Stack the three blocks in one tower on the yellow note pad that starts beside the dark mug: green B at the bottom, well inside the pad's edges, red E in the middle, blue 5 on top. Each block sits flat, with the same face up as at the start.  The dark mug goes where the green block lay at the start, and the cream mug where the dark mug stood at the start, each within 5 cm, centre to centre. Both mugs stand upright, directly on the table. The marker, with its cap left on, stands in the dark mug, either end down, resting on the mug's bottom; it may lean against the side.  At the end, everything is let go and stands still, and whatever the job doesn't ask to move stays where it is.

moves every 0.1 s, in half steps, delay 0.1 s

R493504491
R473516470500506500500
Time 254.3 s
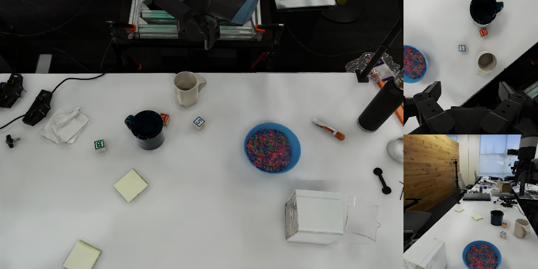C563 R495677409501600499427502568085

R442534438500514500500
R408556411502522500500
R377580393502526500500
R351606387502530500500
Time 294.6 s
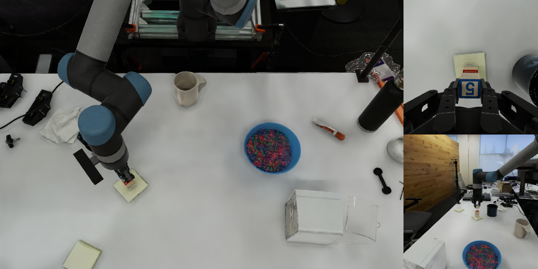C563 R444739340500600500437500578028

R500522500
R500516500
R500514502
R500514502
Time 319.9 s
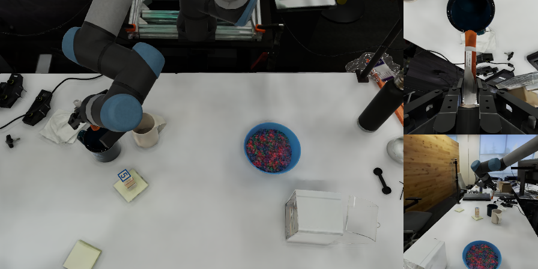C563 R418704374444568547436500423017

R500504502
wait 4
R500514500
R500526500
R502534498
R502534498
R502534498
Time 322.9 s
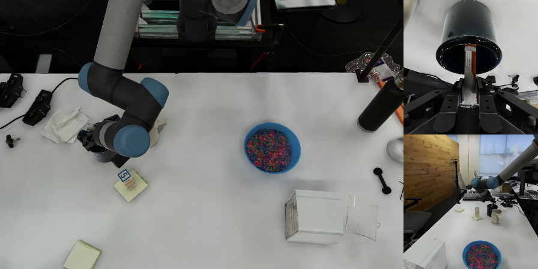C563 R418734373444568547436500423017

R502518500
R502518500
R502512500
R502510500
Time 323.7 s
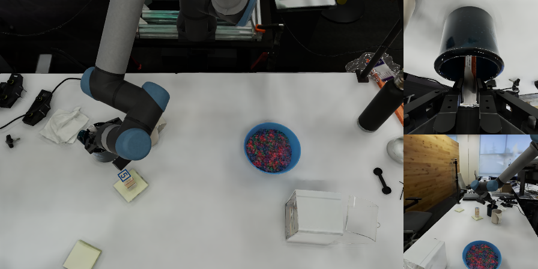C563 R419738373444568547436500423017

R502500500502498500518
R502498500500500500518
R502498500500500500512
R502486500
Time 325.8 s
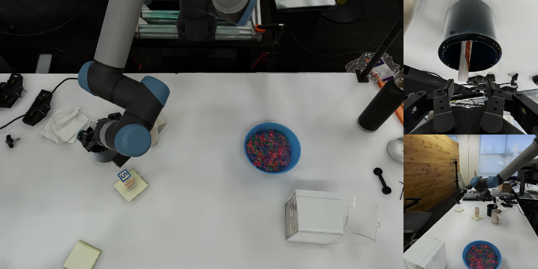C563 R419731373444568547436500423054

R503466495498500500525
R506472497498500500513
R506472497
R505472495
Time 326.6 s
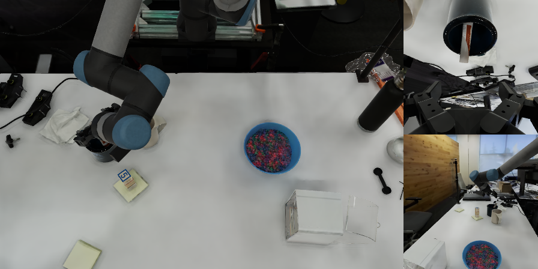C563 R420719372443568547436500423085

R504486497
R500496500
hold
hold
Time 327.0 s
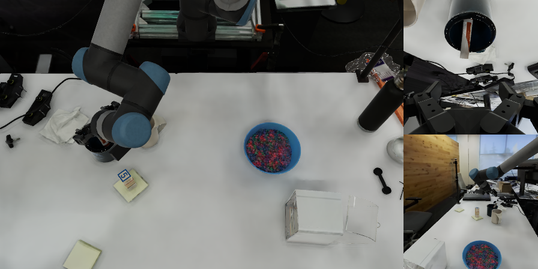C563 R421717371443568547436500423085

hold
hold
hold
hold
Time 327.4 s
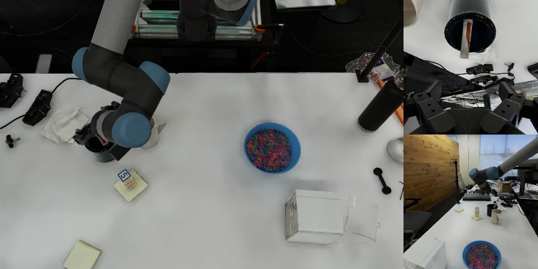C563 R421717371443568547436500423085

hold
hold
hold
hold
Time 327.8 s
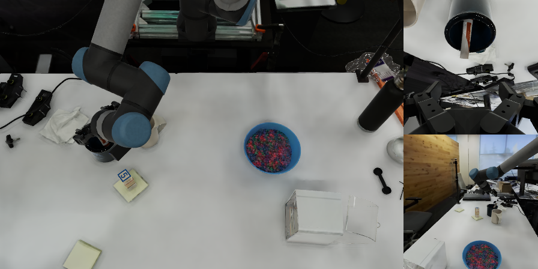C563 R421717371443568546436500423085

hold
hold
hold
hold
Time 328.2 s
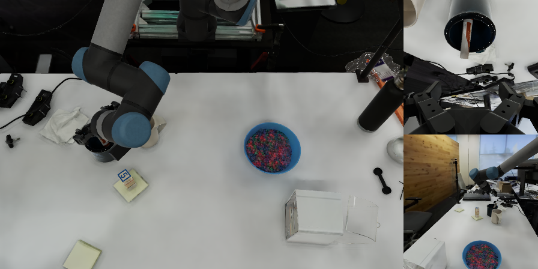C563 R421717371443568547436500423085

done
